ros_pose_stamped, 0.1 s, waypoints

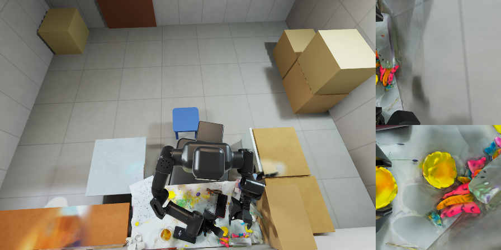R 376 89 17, 22 38 -90, 87 -50 0, 54. L 363 231 209, 82 -11 -57, -14 -99 0, 105. Camera 279 -93 1494, -44 -2 -90, -5 100 0
right_pose: {position: {x: 0.3761, y: 0.0894, z: 0.0174}, orientation: {x: -0.844, y: -0.486, z: -0.196, w: 0.112}}
right_gripper: {position: 0.0536}
left_pose: {position: {x: 0.3628, y: 0.2314, z: 0.2085}, orientation: {x: 0.883, y: -0.062, z: 0.465, w: 0.032}}
left_gripper: {position: 0.1046}

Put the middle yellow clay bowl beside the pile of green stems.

right_pose: {position: {x: 0.3742, y: 0.0873, z: 0.0254}, orientation: {x: -0.844, y: -0.486, z: -0.197, w: 0.112}}
right_gripper: {position: 0.0502}
